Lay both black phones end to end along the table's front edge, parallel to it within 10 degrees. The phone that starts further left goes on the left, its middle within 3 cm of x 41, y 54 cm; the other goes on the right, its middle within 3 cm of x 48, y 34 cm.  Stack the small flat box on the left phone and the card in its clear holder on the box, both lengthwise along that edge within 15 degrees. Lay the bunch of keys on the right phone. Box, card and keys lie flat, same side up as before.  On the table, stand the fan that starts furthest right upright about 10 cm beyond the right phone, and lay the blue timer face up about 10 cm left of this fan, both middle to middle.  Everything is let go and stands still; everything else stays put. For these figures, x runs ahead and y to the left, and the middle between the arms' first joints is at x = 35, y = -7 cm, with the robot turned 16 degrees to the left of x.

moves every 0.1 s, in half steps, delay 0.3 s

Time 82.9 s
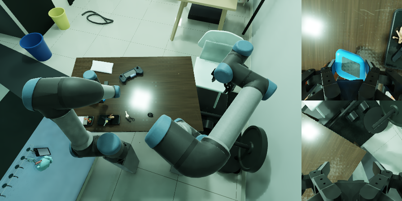C562 R597699376502600499551498414085 L403781401500600500505500400056

L497512493
hold
hold
hold
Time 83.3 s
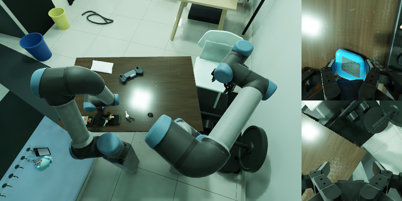C562 R597699376502600499551498414085 L400792396500600500505500400056

hold
L499502498500500500516
L500500500500500500516
L500476500500500500516
L500450500500500500509
L512410508502484499513
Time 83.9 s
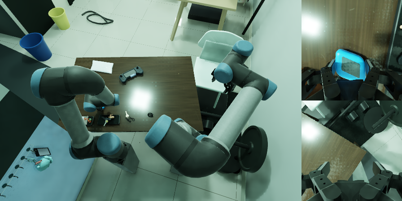C562 R597699376502600499551498414085 L400792396500600500505500400063

L525390515502468499513
L547380527502456499513
L560386534500456500500
L579402543501458502500
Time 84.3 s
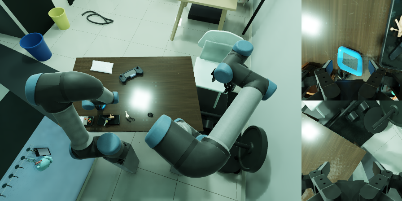C562 R597699376502600499551498414085 L401780397500600499514499401082

L588412548503458501500
L561448534503474501500
L527474516502488499500
L503496503
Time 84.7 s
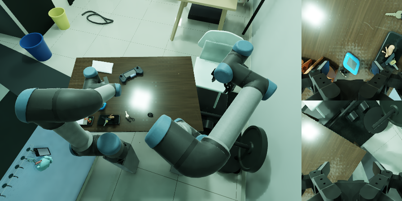C562 R597699376502600499551498414085 L414762403500600499540499408085

L503496503
L502496504
L502496504
L501496502
